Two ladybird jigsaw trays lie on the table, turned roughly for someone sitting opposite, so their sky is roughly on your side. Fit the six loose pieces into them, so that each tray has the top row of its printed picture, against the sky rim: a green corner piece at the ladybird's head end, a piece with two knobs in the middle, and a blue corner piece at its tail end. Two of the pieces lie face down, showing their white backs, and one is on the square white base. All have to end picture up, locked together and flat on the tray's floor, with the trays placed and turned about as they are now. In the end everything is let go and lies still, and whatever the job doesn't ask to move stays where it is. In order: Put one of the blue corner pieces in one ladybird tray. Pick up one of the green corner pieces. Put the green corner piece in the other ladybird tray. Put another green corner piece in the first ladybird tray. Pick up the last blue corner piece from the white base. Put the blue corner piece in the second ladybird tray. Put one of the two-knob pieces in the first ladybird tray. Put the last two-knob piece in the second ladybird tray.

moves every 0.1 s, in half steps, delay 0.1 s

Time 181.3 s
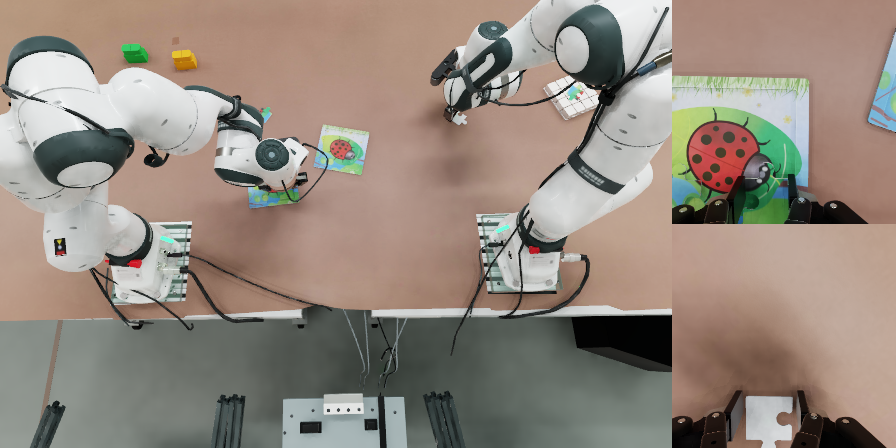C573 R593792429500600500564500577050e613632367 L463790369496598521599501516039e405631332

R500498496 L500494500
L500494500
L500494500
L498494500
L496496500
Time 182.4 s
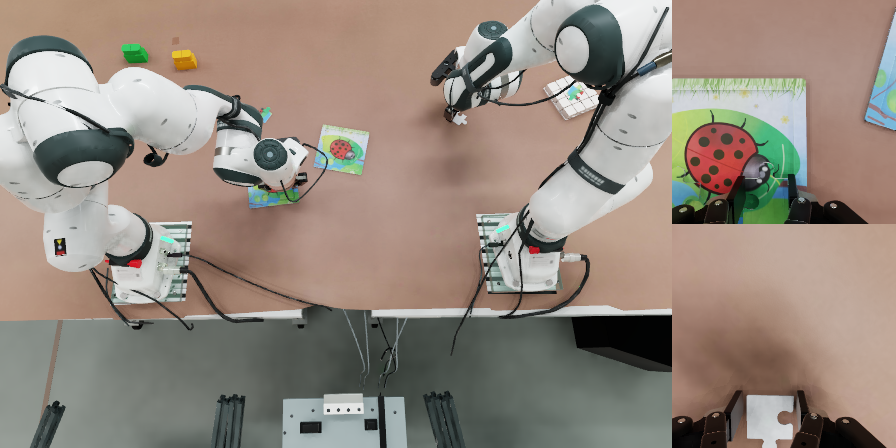C573 R593792429500600500564500577050e613632367 L463790369497598521599500514039e404631333

L498496498
hold
hold
hold
hold
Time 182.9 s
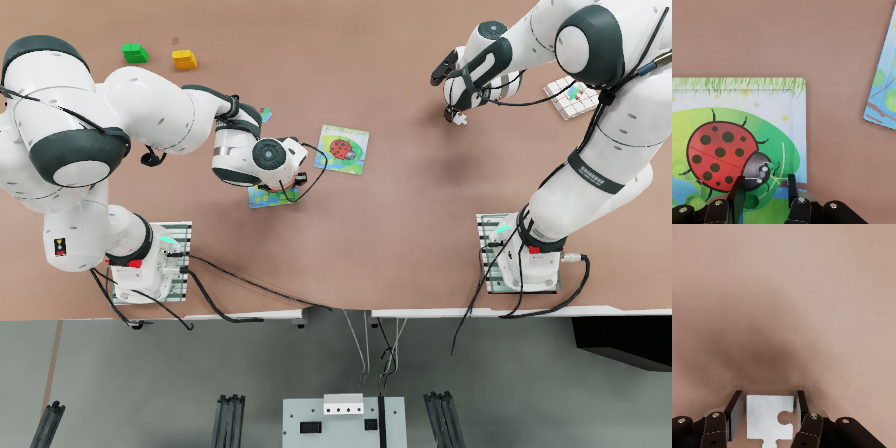C573 R593792429500600500564500577050e613632367 L463789368498598521599500514039e404630332

hold
R500498500500502500493 L500502500
R500500500500502500493 L502502500502500500490
R500500500500502500488 L502502498
R500502498500500500494 L504502498
R500502498500500500489 L504504496
R502504498500500500493 L504504496502496500490
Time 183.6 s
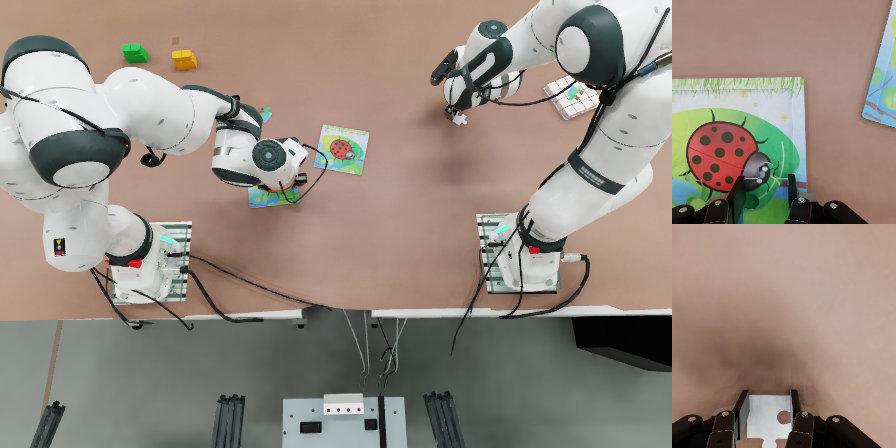C573 R593792429500600500564500577039e613632366 L463789368498598521599500512039e404630332

R502504498500500500492 L504504496
R502504498500500500492 L504504496502494500490
L504504496502494500490
R502504498 L504504498
L504506498
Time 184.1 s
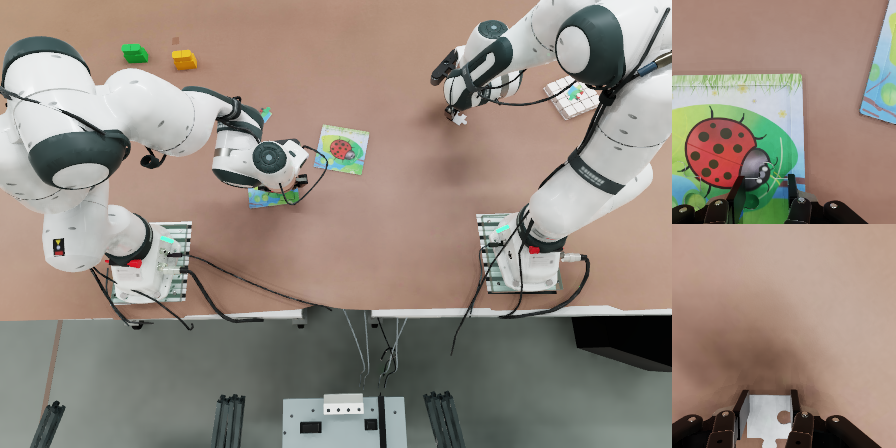C573 R593792429500600500564500577039e613632366 L463789367498598522599500512039e404630332

L504506498
L504506498
L506506498
L504506500
L504506500
L504506500
L504506500
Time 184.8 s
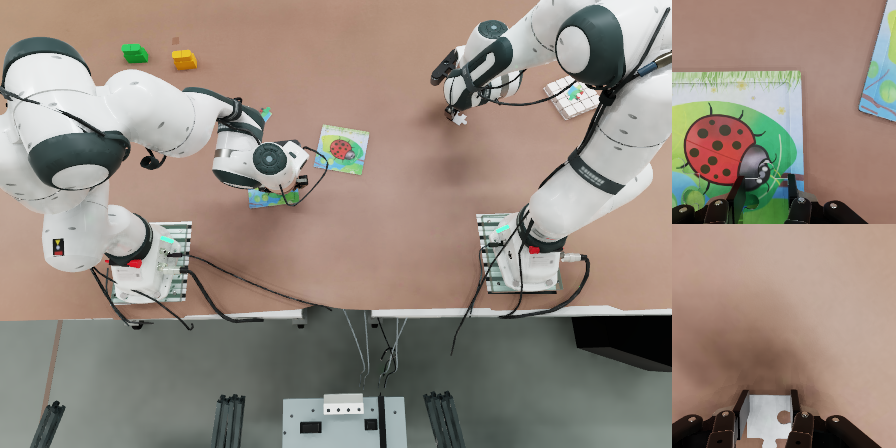C573 R593792429500600500564500577039e613632366 L464789367498598522599499513039e404630331

L504506502
L506506502
L506506502
L506506502
L506506502
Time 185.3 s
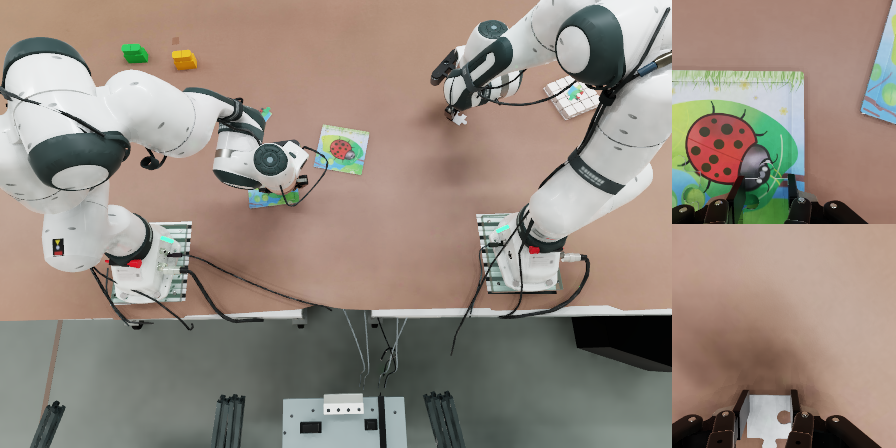C573 R593792429500600500564500577039e613632366 L464789367497597522599499515039e404630331

L504506500
L502506500
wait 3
L500502498
L500500498
L500498498
hold
L498496500
L498496500
L498494502
L496492502
L496494504
L494494506
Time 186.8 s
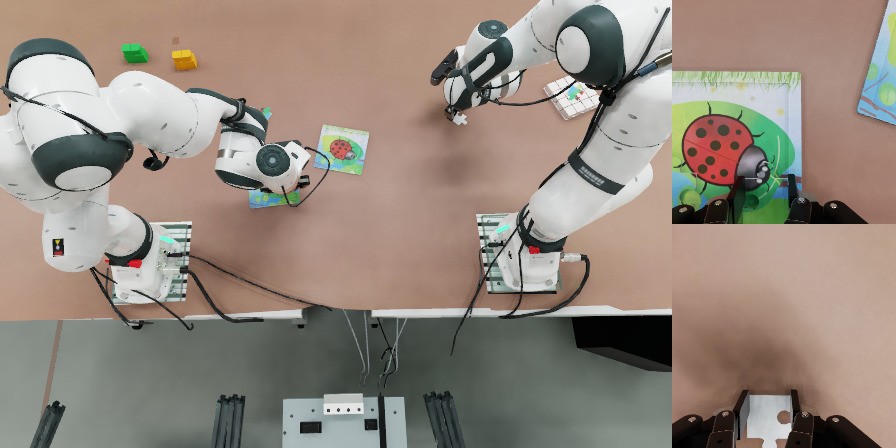C573 R593792429500600500564500577039e613632366 L464789367497597522599500514039e405631331

L492494508
L492494510
L490494512
L489494514
L487494515
L485494515
L485494517
L483494519
L483494519
L483494519
L485494515
L490494512
L492494508
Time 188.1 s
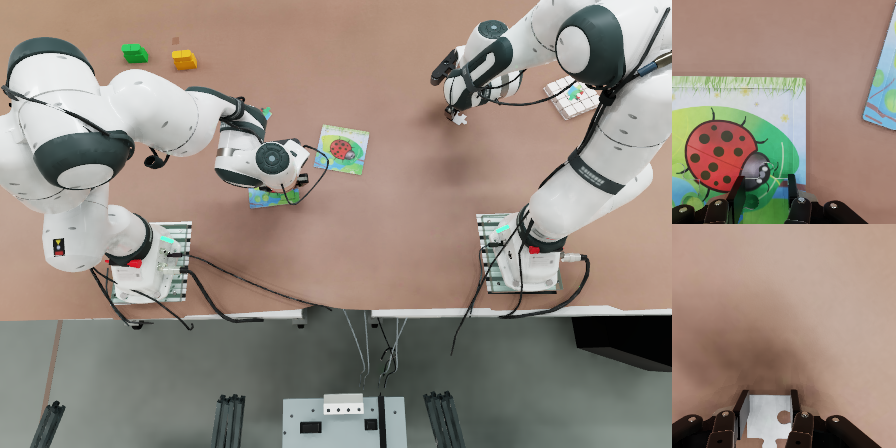C573 R593792429500600500564500577039e613632366 L463790368496597523599500515039e405631332

L494494506
L496494504
L498496502
L498496502
L498496502
L498496502
L498496502
L498496502
L498496502
L498496502
L498496502
L496496502
L496496504
L494496502
L496496502
L496496500
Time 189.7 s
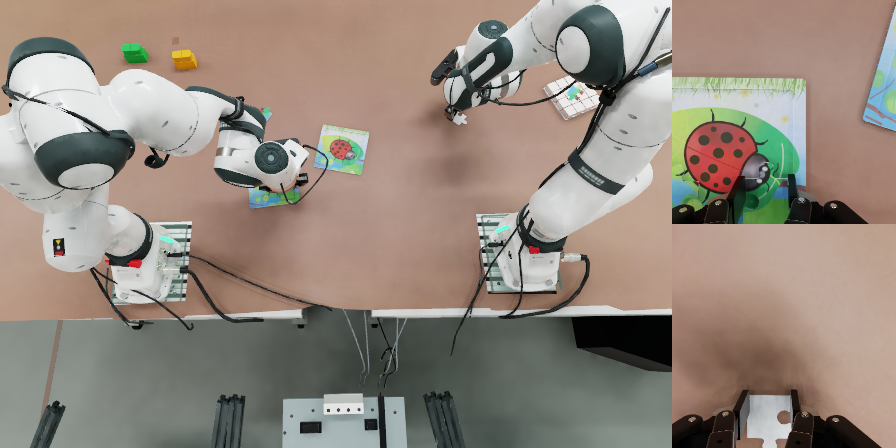C573 R593792429500600500564500577039e613632366 L463790368497597522599500515039e405631332

L498494500
L498494500
L498494500
L498494498
L498496498
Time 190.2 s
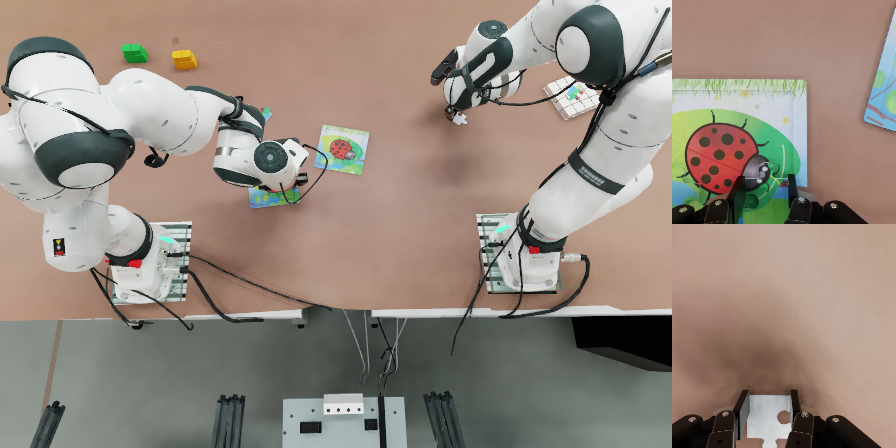C573 R593792429500600500564500577039e613632366 L463790369497597522599500514039e405631332

L500496498
hold
hold
hold
hold
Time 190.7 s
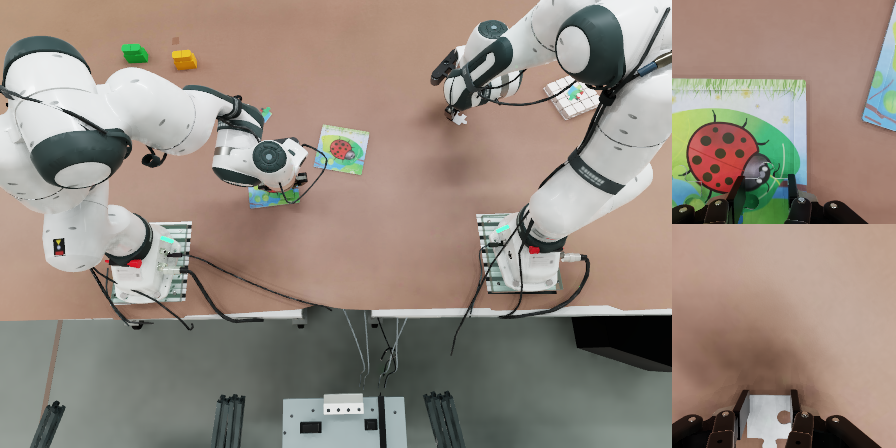C573 R593792429500600500564500577039e613632366 L463789368498597522599499514039e404630332

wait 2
L500502498
L502502496
L502502496
L504502494
L504504492
L506504492
L506504492
L506504492
L506504492
L506504492
L508504492
L508504492
L508504492
L508504494
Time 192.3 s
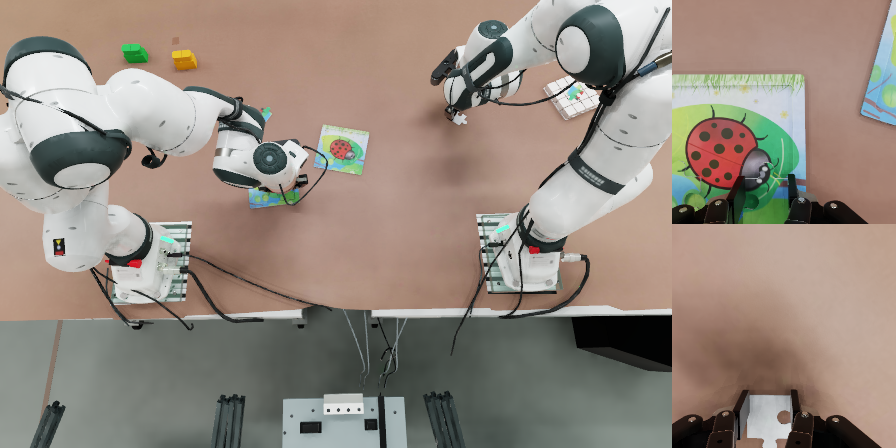C573 R593792429500600500564500577039e613632366 L463789367498598522599499513039e404630332

L508504496
L508504496
L508504496
L508504496
L508504498
L506504498
L504506498
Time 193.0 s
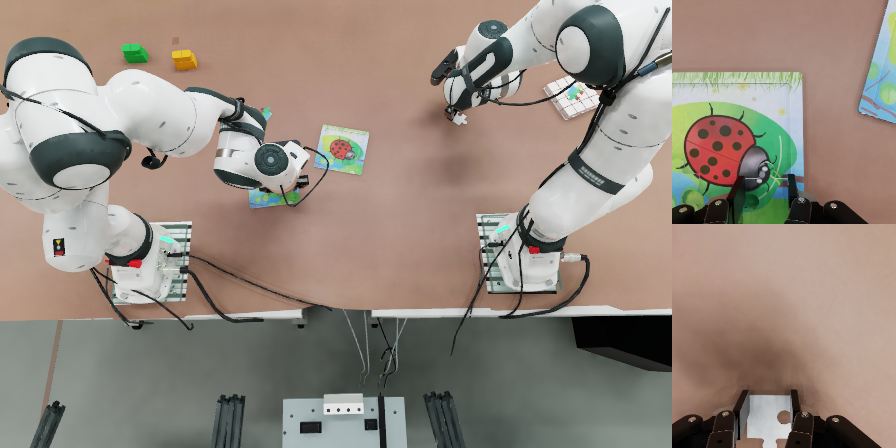C573 R593792429500600500564500577039e613632366 L464789367497597522599500513039e404630332

L502506500
L500506500
L500506502
L500506502
hold
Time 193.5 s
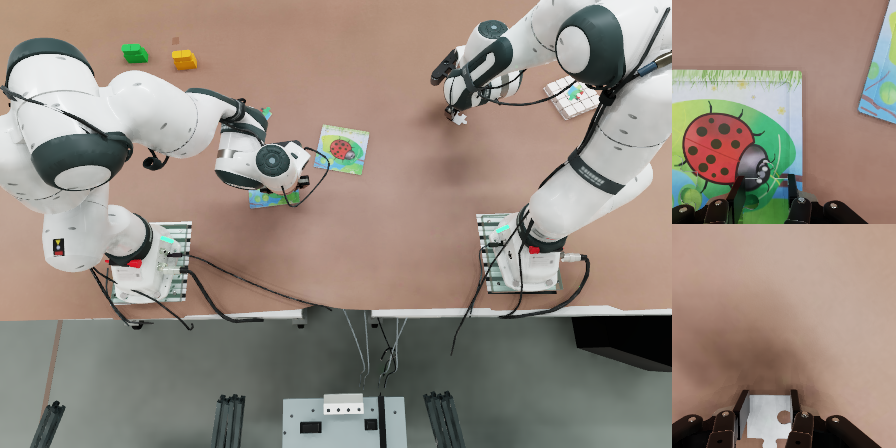C573 R593792429500600500564500577039e613632366 L464789366497597522599500514039e405631331

hold
L500502502
L500500500
hold
L500498500
L500496500
L500496500
L500494500502502500490
L500492500
L498492502
L496492506
L494492508
L492494512
L491494514
L489494514
L489494514
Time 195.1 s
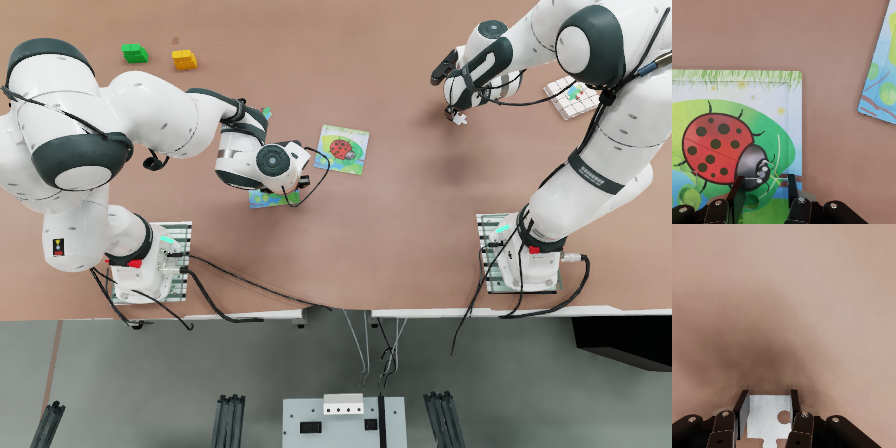C573 R593792429500600500564500577039e613632366 L464789367497597522599500515039e405631331

L489494514
L487494513
L487494515
L487494515
L487494515
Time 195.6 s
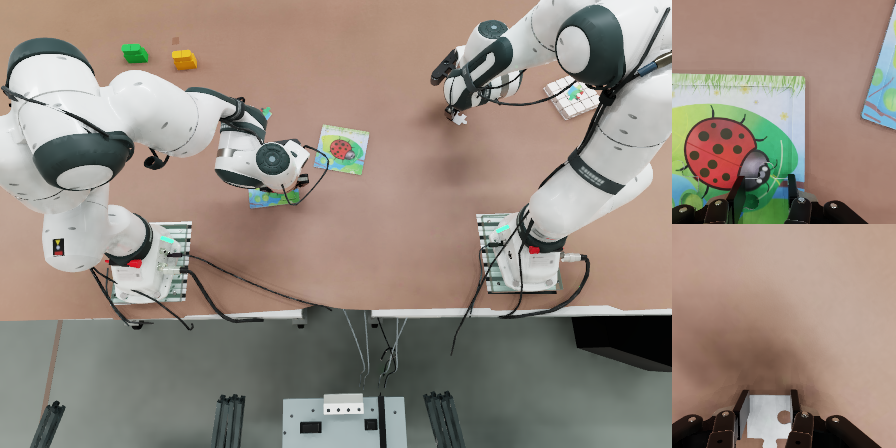C573 R593792429500600500564500577039e613632366 L464789368496597522599500516039e405631332

L492494512
L494494508
L496494506
L496494504
L498494502
L500496500
L500496500
L500496500
L500496500
L500496500
L500496500
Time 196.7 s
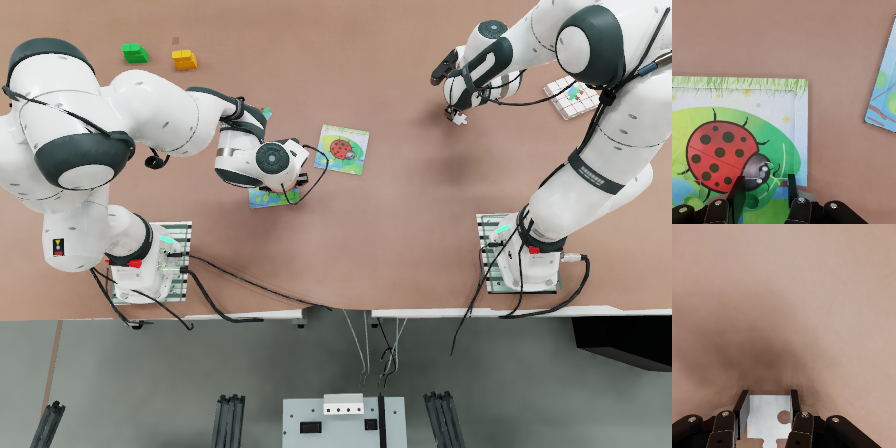C573 R593792429500600500564500577039e613632366 L463790368496597523599500516039e405631332

L500496500
L498496500
L498496500
L496496500
L496496502
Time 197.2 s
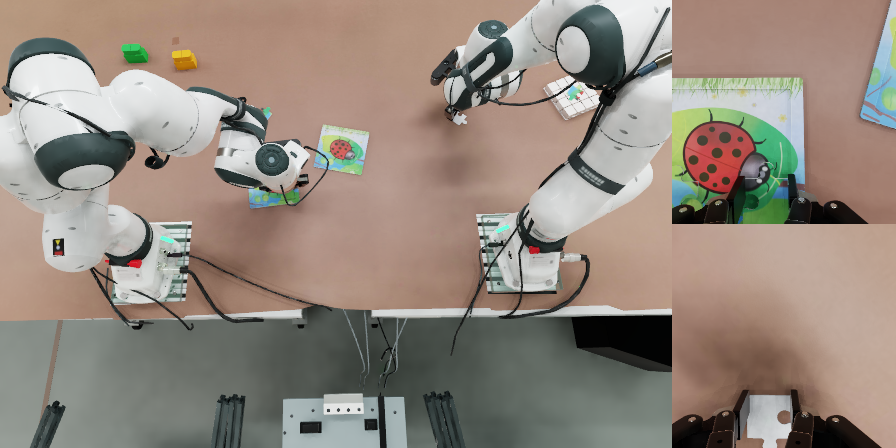C573 R593792429500600500564500577039e613632366 L464790368497597523599500513039e405631332

L496496502
L496496502
L496496502
L496496500
L498496500
L498496500
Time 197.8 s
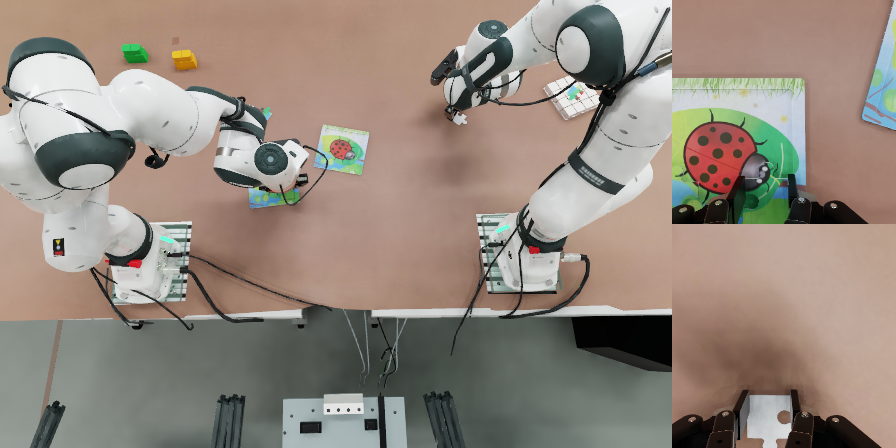C573 R593792429500600500564500577039e613632366 L463790368497597523599500514039e405631332

L498496500
L498496500
L498496500
L500496500
hold
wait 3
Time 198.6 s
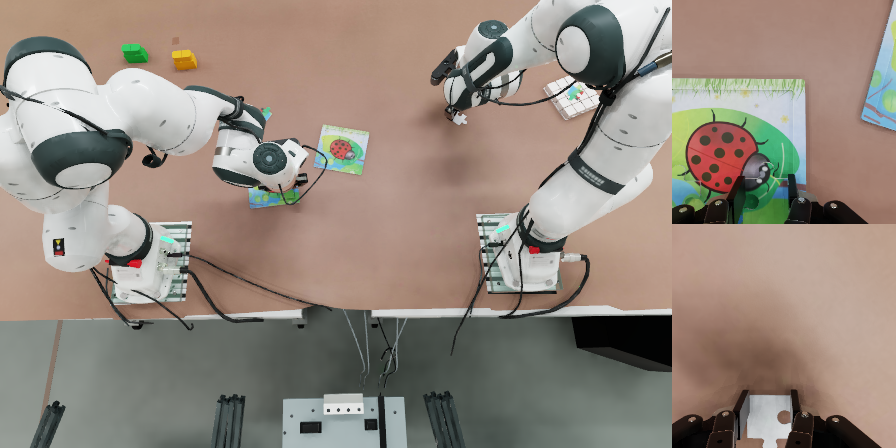C573 R593792429500600500564500577039e613632366 L463789368498597523599499514039e404630332

hold
L500500500
L500502498
L502502498
L502502496
L504502496
L504502494
L504502494
L506502492
L506502492
L506502490
L508502490
L508504488
L508504488
L510504488
L508504488
L508504490
L508504490
L508504490
L508504492
L506502496
L506502500
L506502502
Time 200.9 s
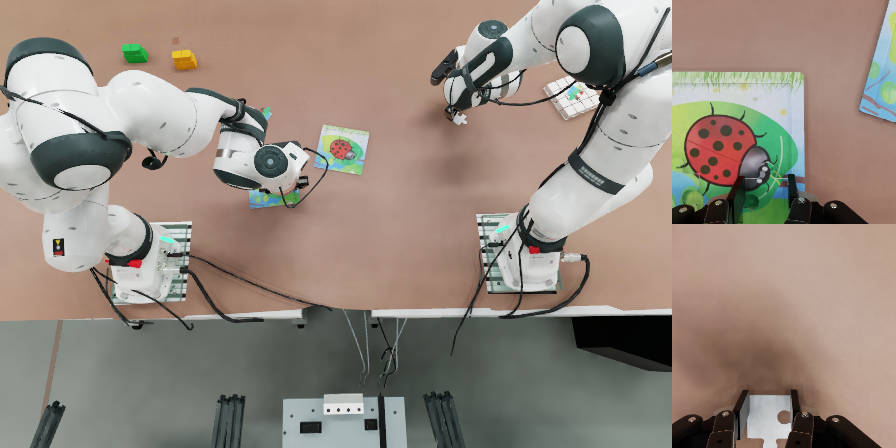C573 R593792429500600500564500577039e613632366 L464789366498597523599499514039e405630331

L504504502
L502504500
L500506500
L500506500
L500506500
L500504500
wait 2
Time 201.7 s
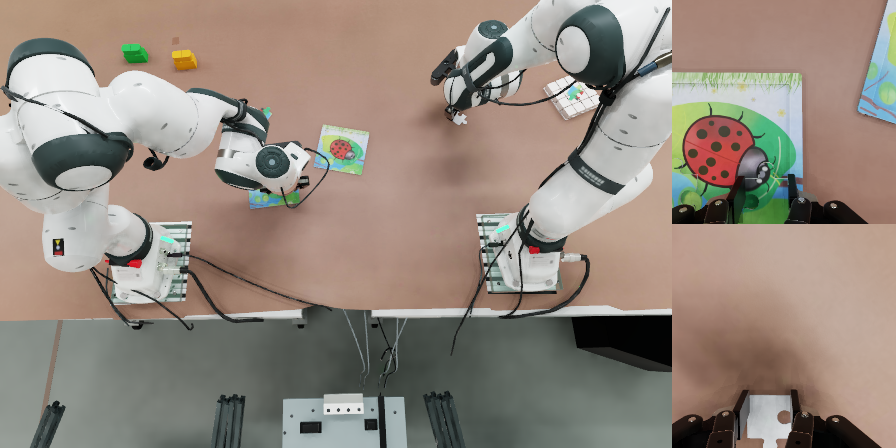C573 R593792429500600500564500577039e613632366 L464789367497597523599500514039e405631331

hold
hold
hold
L502500500500500500514
L502500500500500500511
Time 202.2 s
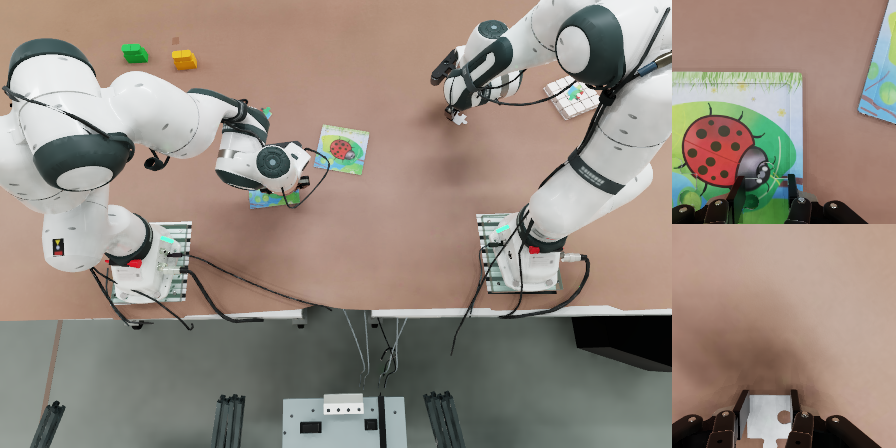C573 R593792429500600500564500577039e613632366 L464790367497597523599500514039e405631331

L500500500500500500511
hold
hold
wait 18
R500492498498500498490 L500492502
R498482500 L500482502
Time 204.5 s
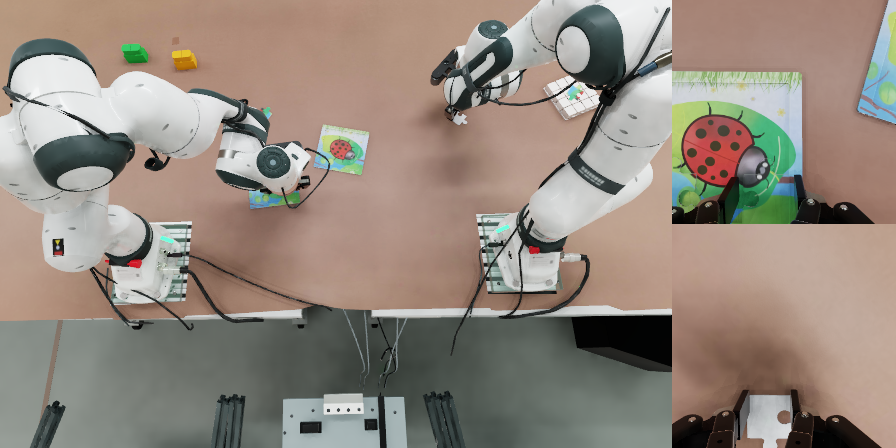C573 R593792429500600500564500577039e614632366 L465790367497597523599500514049e405631331

R482460501488502498490 L502466512492492502519
R468436505478502497490 L503448522486484503519
R435408517472502503490 L508426542480474499517
R409388532470502509490 L511408563476464495500
R378378541469504519490 L514398589475452485500
